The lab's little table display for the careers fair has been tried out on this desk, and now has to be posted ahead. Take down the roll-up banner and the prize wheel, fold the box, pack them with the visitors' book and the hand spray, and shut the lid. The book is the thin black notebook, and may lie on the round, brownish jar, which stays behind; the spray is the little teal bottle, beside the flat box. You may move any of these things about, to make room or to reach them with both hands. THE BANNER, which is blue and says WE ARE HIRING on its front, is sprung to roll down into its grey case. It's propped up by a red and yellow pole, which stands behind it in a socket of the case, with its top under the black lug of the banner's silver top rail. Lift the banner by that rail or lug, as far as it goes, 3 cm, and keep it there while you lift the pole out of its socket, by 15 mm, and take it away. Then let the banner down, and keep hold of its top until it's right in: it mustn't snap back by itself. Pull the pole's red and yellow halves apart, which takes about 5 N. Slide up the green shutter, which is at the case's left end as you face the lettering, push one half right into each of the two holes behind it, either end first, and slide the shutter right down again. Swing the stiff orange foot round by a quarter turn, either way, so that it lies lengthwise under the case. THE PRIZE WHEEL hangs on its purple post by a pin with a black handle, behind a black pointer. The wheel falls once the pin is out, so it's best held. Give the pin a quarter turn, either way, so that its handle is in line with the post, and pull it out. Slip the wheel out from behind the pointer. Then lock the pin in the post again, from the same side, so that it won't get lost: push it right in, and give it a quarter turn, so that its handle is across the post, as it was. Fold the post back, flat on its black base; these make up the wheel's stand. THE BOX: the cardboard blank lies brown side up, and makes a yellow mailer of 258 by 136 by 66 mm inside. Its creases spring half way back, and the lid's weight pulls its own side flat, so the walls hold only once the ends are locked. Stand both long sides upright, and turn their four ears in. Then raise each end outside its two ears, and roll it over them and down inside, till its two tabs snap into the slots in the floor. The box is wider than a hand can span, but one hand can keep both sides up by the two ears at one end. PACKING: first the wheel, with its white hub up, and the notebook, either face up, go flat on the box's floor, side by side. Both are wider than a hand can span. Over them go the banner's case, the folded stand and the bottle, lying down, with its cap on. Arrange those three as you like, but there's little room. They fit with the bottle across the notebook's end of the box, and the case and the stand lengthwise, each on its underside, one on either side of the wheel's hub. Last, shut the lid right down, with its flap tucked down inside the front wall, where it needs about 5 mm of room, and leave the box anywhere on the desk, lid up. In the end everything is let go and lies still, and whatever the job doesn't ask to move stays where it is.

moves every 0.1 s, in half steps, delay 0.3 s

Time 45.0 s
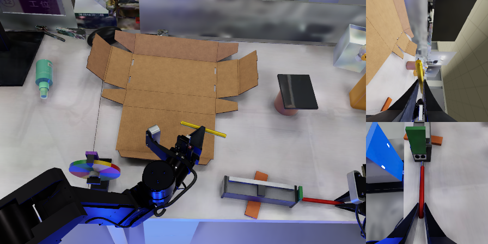C559 R614715322429570510516502599010 L521678355550499587493400503010

R478496505
R476494509
R461494512
R449494515
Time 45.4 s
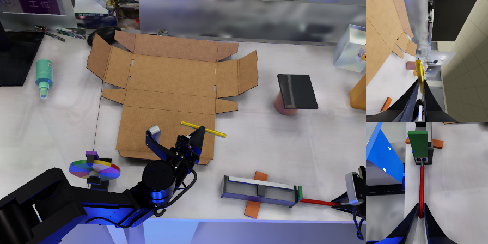C559 R611716322427568510516503599010 L521678355550499587493400503010

R443494517
R443494517
R467494514
R471494514
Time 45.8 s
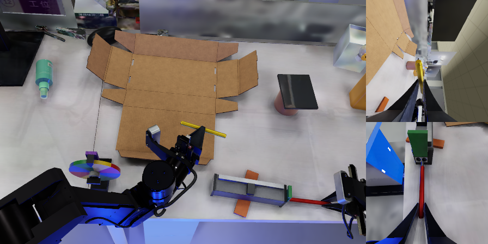C559 R604716322428568509515502599010 L521678355550499587493400503010

R469494512
R465494512
R475494511
R481494511
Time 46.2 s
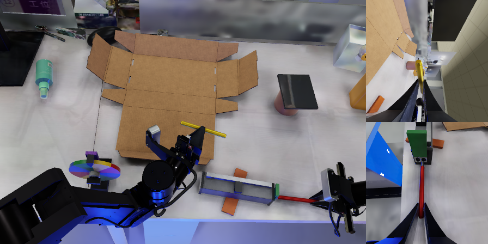C559 R597716323428568509515502599010 L521678355550499587493400503010

R483494511
R479494511
R480494509
R482494509
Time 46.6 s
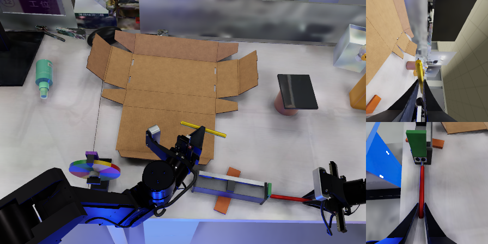C559 R593716324428569509515502599010 L521678355550499587493400503010

R482494509
R484496509
R492496508
R498498508
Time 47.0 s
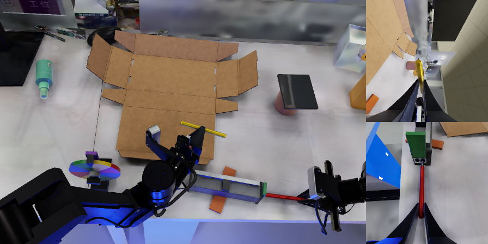C559 R589715325427568510516502599010 L521678355550499587493400503010

R498498506
R500498508
R500498508
R500496506
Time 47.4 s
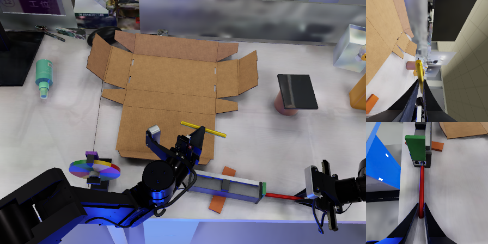C559 R588715325427568510516502599010 L521678355550499587493400503010

R500498506
R500498506
hold
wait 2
R510498495500504500492
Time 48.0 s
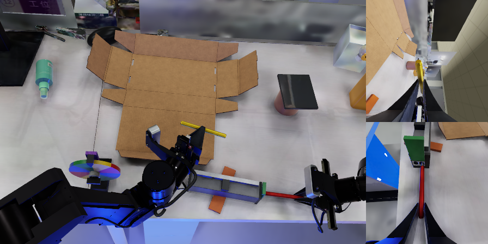C559 R588715326428568511516501599010 L521678355550499587493400503010

R516498493
R517500489500506500492
R510500491
R508500492
R512500491500500500492
R515500489500502500492
R513500489
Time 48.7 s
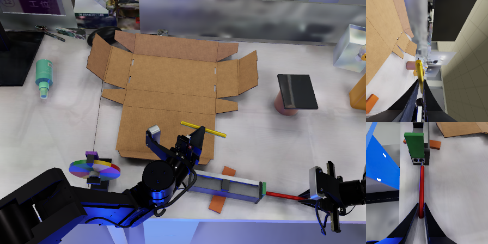C559 R590715324428568514519501598010 L521678355550499587493400503010

R508500492
R504500492
R502500494
R502502494
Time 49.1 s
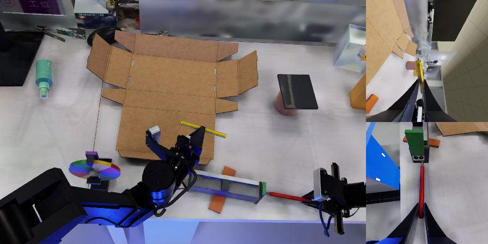C559 R592715324428568516521500598010 L521678355550499587493400503010

R500502494
R500502494
R502502494
R502502496
hold
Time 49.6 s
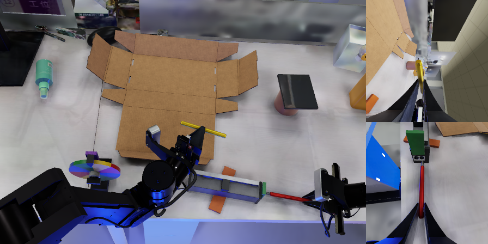C559 R593714323428568515521500598010 L521678355550499587493400503010

hold
hold
R492502500
R484502503
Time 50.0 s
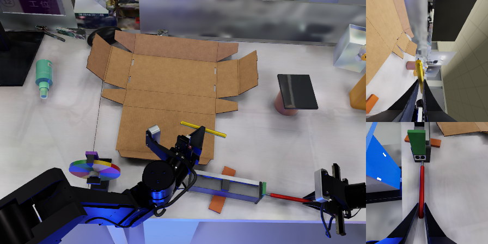C559 R593715323428568515520501598010 L521678355550499587493400503010

R486500503
R494498504
R490496507
R482496507
R476496509
R473494511
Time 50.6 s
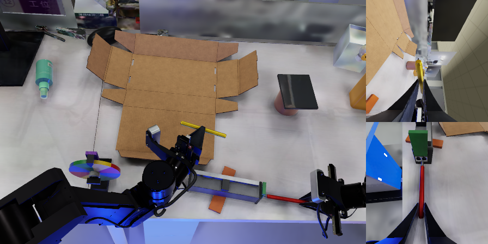C559 R591715323428568513519501598010 L521678355550499587493400503010

R459494512
R445494515502504504492
R439494517502504506492
R439494519502504506492
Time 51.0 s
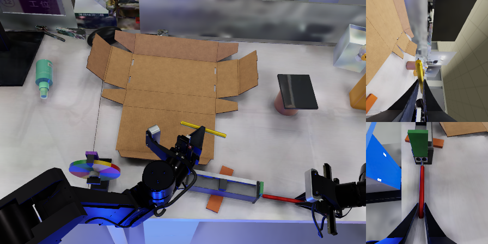C559 R587715323429569513519501598010 L521678355550499587493400503010

R443492519504504506492
R451492517504504504492
R459492514504504504492
R475492513502504504492
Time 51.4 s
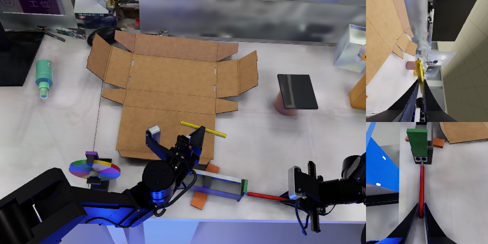C559 R577716324429569512519502598010 L521678355550499587493400503010

R477492511502504506492
R477492511502504506492
R475492511504502506492
R475492511504502506492
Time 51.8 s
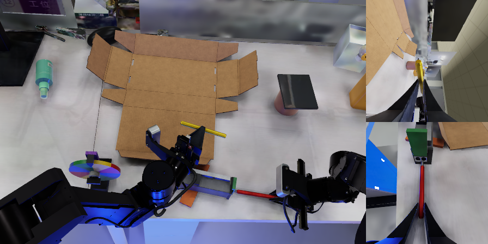C559 R572716325429569513520502598010 L521678355550499587493400503010

R477492511504502506492
R475490511504502506492
R478490509504502506492
R482490509504502506492
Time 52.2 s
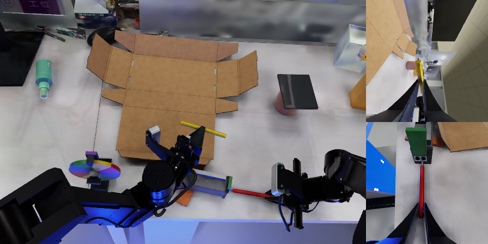C559 R569716326429570513520502598010 L521678355550499587493400503010

R488490509504502506492
R490490509504502506492
R490490509504502506492
R490490509504502506492
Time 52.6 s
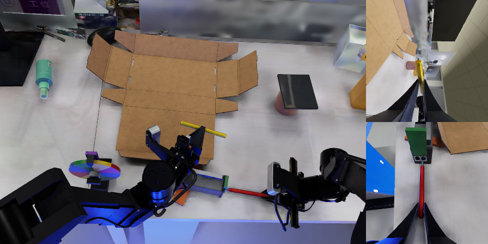C559 R567716326429570513520502598010 L521678355550499587493400503010

R492492506504502506492
R494492504
hold
R504502500
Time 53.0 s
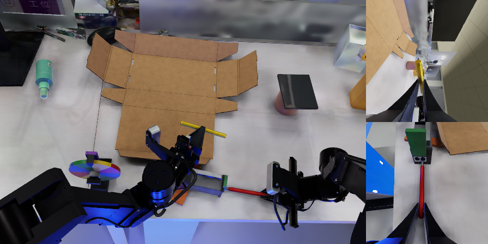C559 R566715327429569514521501598010 L521678355550499587493400503010

R504502500
R504502500
R502502500
R502502500
R502502500
R502502500
hold
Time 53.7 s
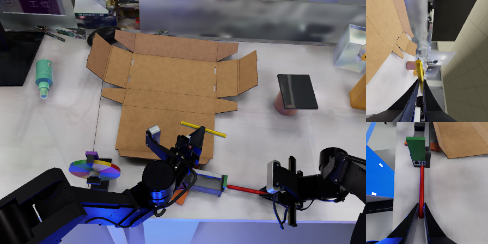C559 R565714328427567515521501598010 L521678355550499587493400503010

hold
hold
hold
R506502498
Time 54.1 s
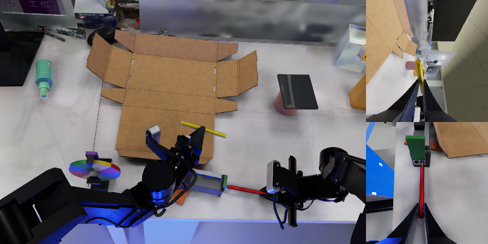C559 R565715327428567515521501598010 L521678355550499587493400503010

R512502495
R516500493500502500492
R516500491
R513502489498502500492
R509502489
R506502494
R502500496
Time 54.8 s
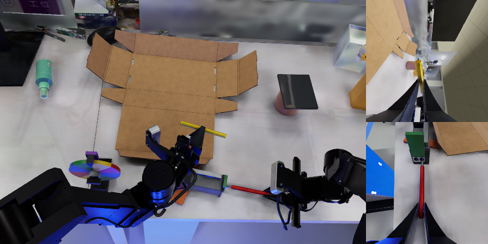C559 R568715327428568517523500597010 L521678355550499587493400503010

hold
hold
hold
hold
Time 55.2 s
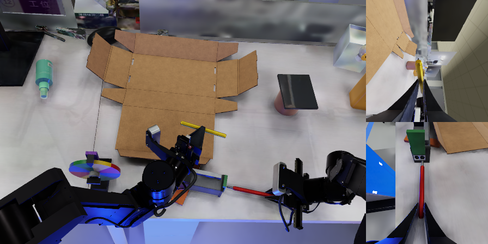C559 R569715326428568516523501597010 L521678355550499587493400503010

hold
hold
hold
R492500500500502500492
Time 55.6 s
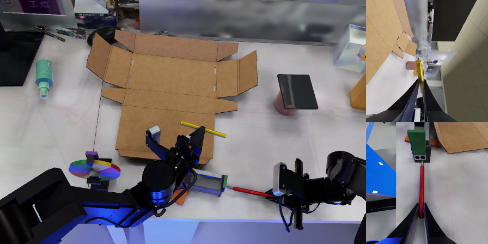C559 R569715326428568516523501597010 L521678355550499587493400503010

R486500503500502498492
R488500505
R494500504
R490500503
R480500505
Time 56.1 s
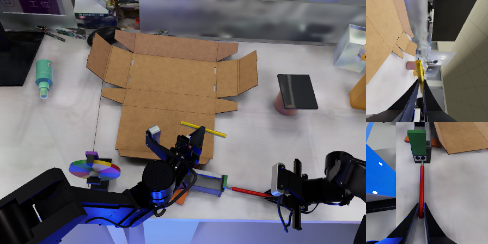C559 R568715326429568516523501597010 L521678355550499587493400503010

R474500507
R474500507
R462498508
R450498511
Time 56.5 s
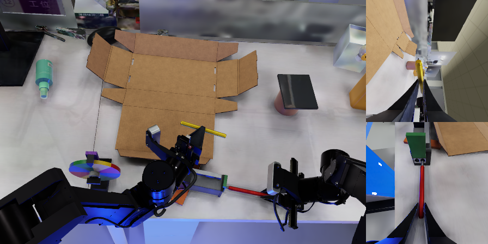C559 R565715327429568516523501597010 L521678355550499587493400503010

R443498513
R445500513
R449500513
R457500512
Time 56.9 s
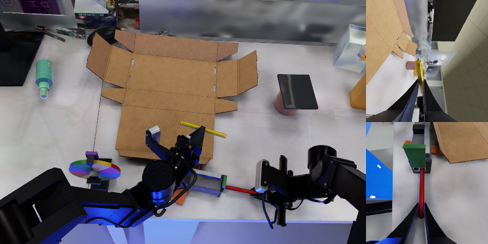C559 R558715328429568516523501597010 L521678355550499587493400503010

R466500510
R480500507
R484500507
R484500507
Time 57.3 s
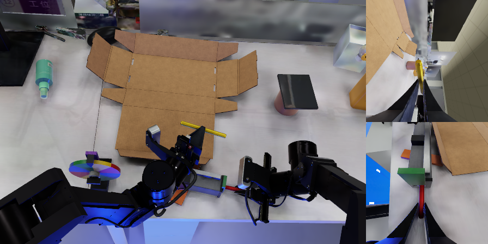C559 R549715329429568516523501597010 L521678355550499587493400503010

R482500507
R484500507
R484500507
R484500507
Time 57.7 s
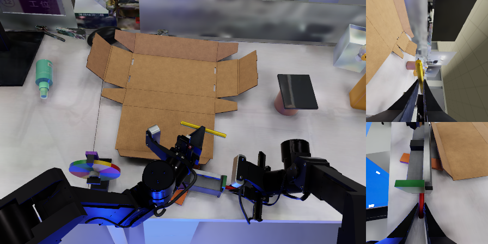C559 R545715330429568516523502597010 L521678355550499587493400503010

R486500507
R492500506
R498500504
R500500504
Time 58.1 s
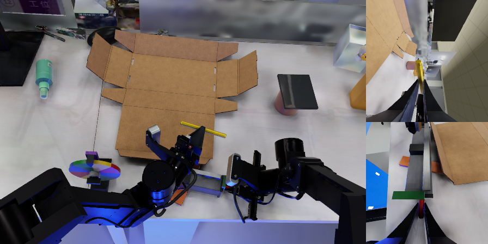C559 R543715331429568516523502597010 L521678355550499587493400503010

R500500504
R500500504
R500500504
R500500504
hold
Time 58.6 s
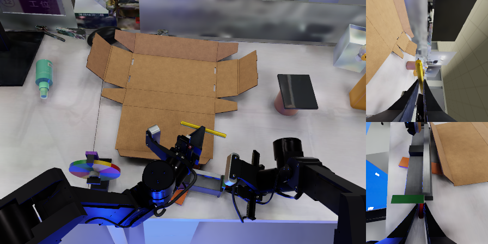C559 R542715331429568516524502597010 L521678355550499587493400503010

hold
hold
hold
R500500500
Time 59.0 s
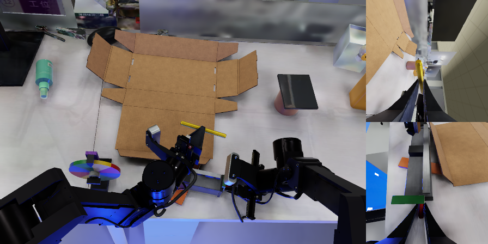C559 R542715331429568517524501597010 L521678355550499587493400503010

R500502500
R500502498498500500516
R500500500498500500516
R500500498498500500512
R498500496
R498500494
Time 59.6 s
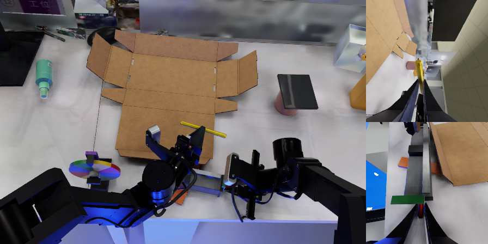C559 R542715331429569517524501597017 L521678355550499587493400503010

R498500496
R498500496
R508466494498500502510
R520430493500500500510
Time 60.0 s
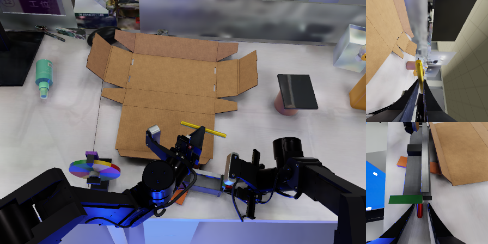C559 R542715331430569517524501597024 L521678355550499587493400503010

R504408492502498494521
R481408487499498488516
R469458488497498488509
R474504495498502492500
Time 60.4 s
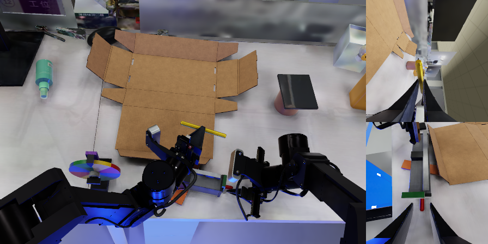C559 R544707331430570517525501597036 L521678355550499587493400503010

R488522501498502494500
R496510504
R502502506502502498460
R502500504502502498460
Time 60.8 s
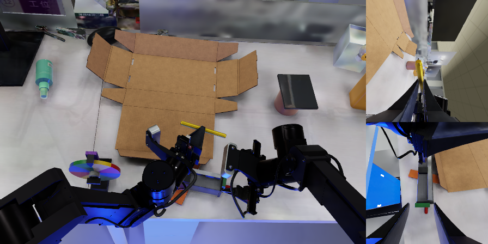C559 R539700329433573516523500597048 L521678355550499587493400503010

R502500504502500498466
R502500504500500498471
R502502502500500498471
R502502502502500498471
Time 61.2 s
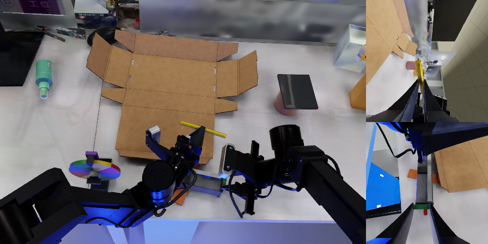C559 R539700329434573516524500597030 L521678355550499587493400503010

R530502498
R558502493
R577502488500498498490
R579500484
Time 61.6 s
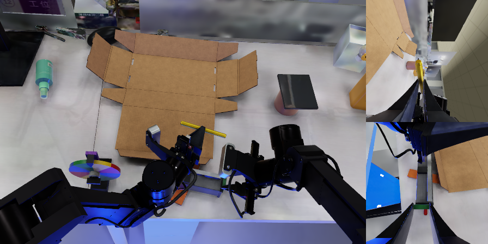C559 R539700329434573516524501597030 L521678355550499587493400503010

R575498482500494500490
R573500482500494502490
R571500482500492502490
R571500482500492502490
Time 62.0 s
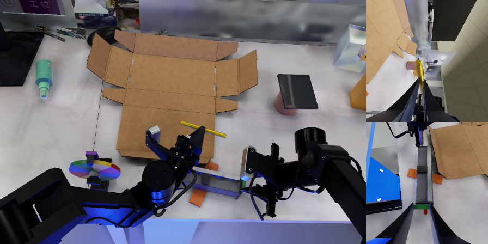C559 R553701328435574517525500597030 L521678355550499587493400503010

R571498482500494502490
R571498482
R571498482500494500490
R573500482500494500490
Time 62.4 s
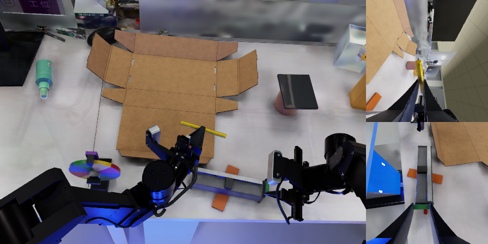C559 R567701326434574515523500597030 L521678355550499587493400503010

R545500486500494500490
R517500489
R500498492500496500525
R498500494498496500525
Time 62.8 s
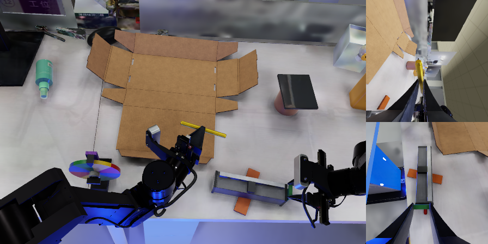C559 R579701325434574515522500598030 L521678355550499587493400503010

R498498494498496502521
R496498496498500504505
R496498498
hold
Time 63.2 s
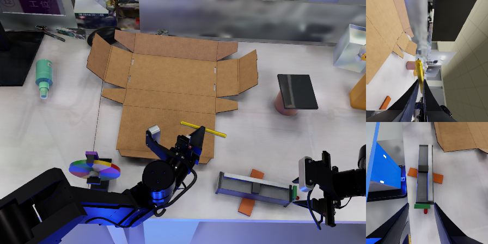C559 R582701324435575514520499598051 L521678355550499587493400503010

hold
R506482498
R516468497
R489444513
